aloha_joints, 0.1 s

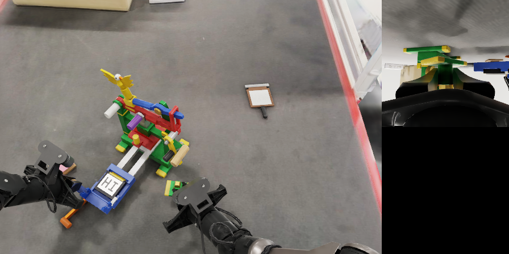R joints 49 107 -38 20 -36 -11, 321 3 70, 70 51 -51, -61 79 -4, 22. L joints 7 91 -44 -41 31 72, 335 269 76, 45 -28 -85, 53 85 1, 16. Camera 22 -23 795, 56 0 -83, 1 -100 0
[0.127, 1.581, -0.759, -0.719, 0.537, 1.255, 0.18, 0.864, 1.866, -0.666, 0.347, -0.628, -0.201, 0.25]

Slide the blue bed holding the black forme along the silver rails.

[0.127, 1.581, -0.759, -0.719, 0.537, 1.255, 0.00, 0.805, 1.877, -0.610, 0.183, -0.688, -0.088, 0.00]
